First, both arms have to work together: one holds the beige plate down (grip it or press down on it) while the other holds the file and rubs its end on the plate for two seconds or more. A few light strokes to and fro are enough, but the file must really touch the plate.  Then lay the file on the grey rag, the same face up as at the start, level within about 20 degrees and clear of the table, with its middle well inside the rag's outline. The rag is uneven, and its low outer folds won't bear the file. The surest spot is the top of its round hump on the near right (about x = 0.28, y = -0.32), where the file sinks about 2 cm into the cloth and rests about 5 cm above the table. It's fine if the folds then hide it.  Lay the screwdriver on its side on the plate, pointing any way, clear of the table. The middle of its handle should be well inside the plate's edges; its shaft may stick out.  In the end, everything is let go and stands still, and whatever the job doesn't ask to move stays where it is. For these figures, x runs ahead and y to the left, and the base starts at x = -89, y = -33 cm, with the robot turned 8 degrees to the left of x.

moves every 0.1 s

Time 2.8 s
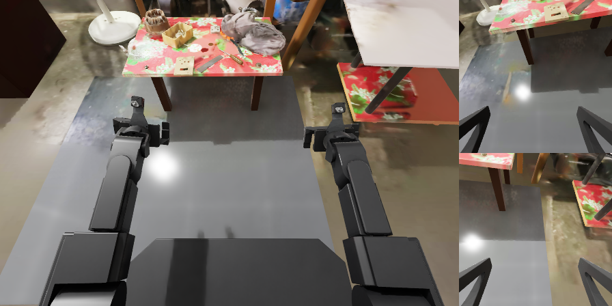C560 R575633351510554584599486497100e579608233 L437629353489553584598517502099e432607235

R500493500e500493500 L500493500e500493500
R500488499e500486499 L499488499e499486499
R500482499e500479499 L499481499e499479499
R500475499e500474499 L499475499e499474499
R499470499e500470499 L499471499e499469500
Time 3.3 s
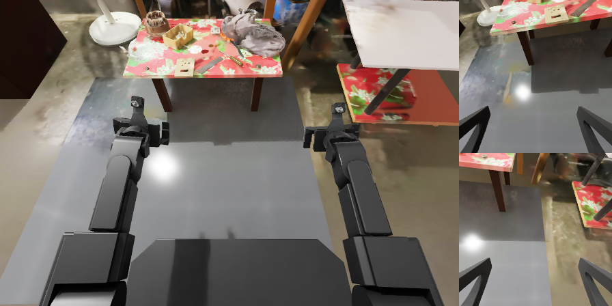C560 R575633351510554583599486497100e579608233 L437629353489553584598517502099e432607235

R500466499e500466499 L499466500e499465500
R500463500e500462500 L500462500e500462500
R500459501e500458500 L499459501e500458500
R500459501e500454500 L499459501e500454499
R499459500e499450499 L498459501e500450499
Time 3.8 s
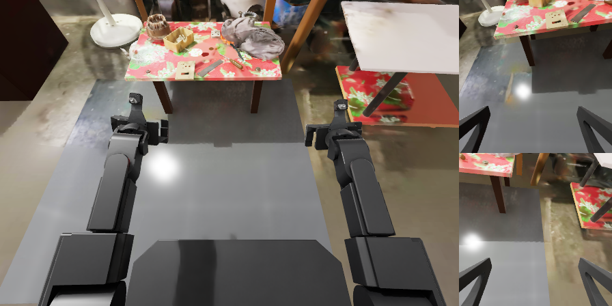C560 R575630350510555583599486497100e580608233 L437626352489554584599517502099e431607235

R499459500e497447499 L499458501e501446499
R499459501e496443499 L500457502e502443499
R500459501e496439499 L501457502e504439499
R500459501e495435499 L500456503e505435499
R499464502e493439499 L500463503e506439499
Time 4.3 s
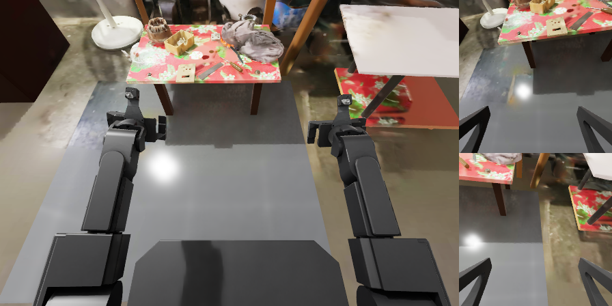C560 R575625350510555583599486497100e581608233 L436621352489554584598517502099e430607235

R499471502e492442499 L500470503e507442498
R498469502e492438499 L500470502e508438498
R499473501e492441499 L500473501e508441498
R498469502e491437498 L500469502e508437498
R499472501e491440498 L500472501e508440498
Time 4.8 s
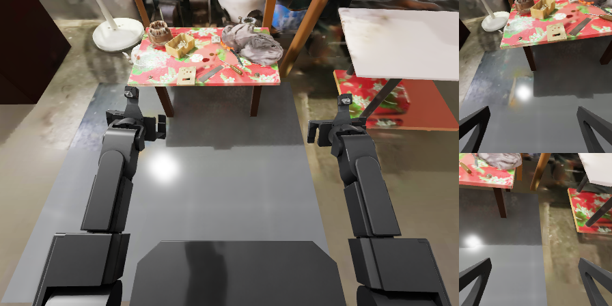C560 R575625350510555583599486497100e581608233 L436621352489553584598517502099e430607235

R499468502e491436498 L500468502e508436498
R500471501e492439498 L500471501e508439498
R499473502e491442498 L500474502e508442498
R499470501e491438498 L500470502e508438498
R500473501e491441498 L500473501e508441498
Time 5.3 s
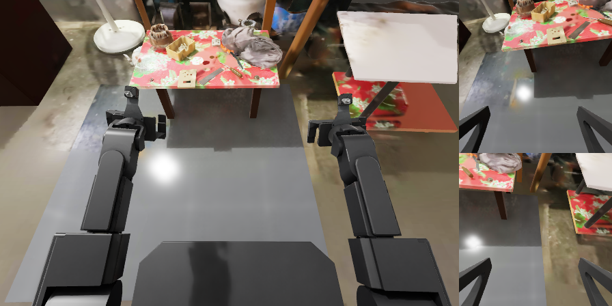C560 R575625350510555583599486497100e581608233 L436621352489553584598517502099e430607235

R500469501e492437498 L500468502e508437498
R500472501e492440498 L500472501e508440498
R499468501e491436498 L500468502e508436498
R499471501e491439498 L500471501e508439498
R499473502e491442498 L500473502e508442497
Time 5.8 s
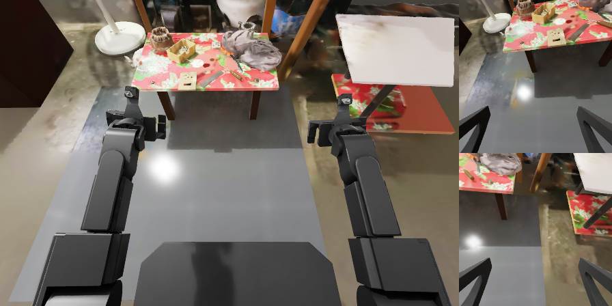C560 R575625350510555583599486497100e581608233 L436621352489553584598517502099e430607235

R500477502e491445498 L500477502e508445498
R500480501e492448498 L500480501e508448498
R500482500e492451498 L499483500e507451498
R500484500e492454498 L500484500e507454498
R500484499e492457499 L500485499e507457498
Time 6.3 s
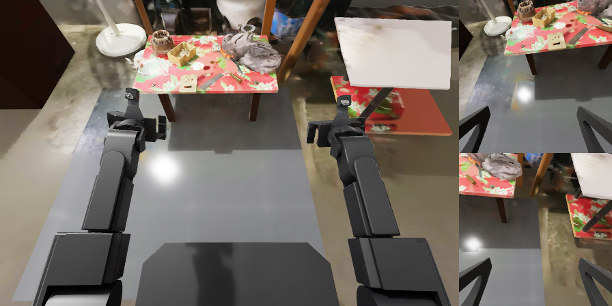C560 R575626351510553584599485498100e581608233 L436622353489552585598517502099e430607235

R499485499e492460499 L499486499e507460498
R499485499e493463499 L501486499e506463498
R499486499e493466499 L501486499e506466498
R500485499e494468499 L502485499e506469499
R500485499e494471499 L502486498e506472499
